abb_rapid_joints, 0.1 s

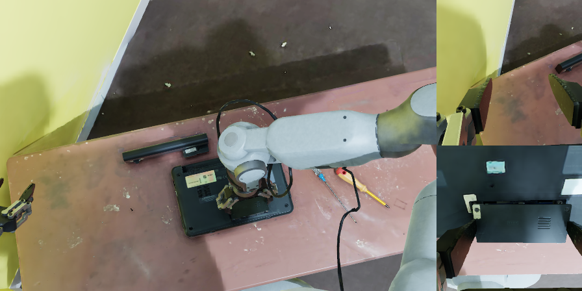R joints 1 58 -82 95 155 -21 63, 258 -103 41, -29 -6 -95, 6 -100 4, 89. L joints 58 19 28 -127 -80 -13 -10, 357 340 270, 66 -24 -71, -34 -94 0, 56. Camera 130 -7 1238, 23 -4 -97, -18 -98 0
T_ROB_R: MoveAbsJ [1.4,57.9,-81.9,94.6,154.6,-21.3,63.2], vmax, fine, tool0;
T_ROB_R: g_MoveTo 88.6;
T_ROB_L: MoveAbsJ [58.5,19.0,27.8,-127.4,-80.4,-12.6,-9.6], vmax, fine, tool0;
T_ROB_L: g_MoveTo 56.1;

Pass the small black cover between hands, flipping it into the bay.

T_ROB_R: MoveAbsJ [-0.4,57.7,-80.0,93.9,153.8,-21.9,63.9], vmax, fine, tool0;
T_ROB_R: g_MoveTo 77.0;
T_ROB_L: g_MoveTo 56.2;
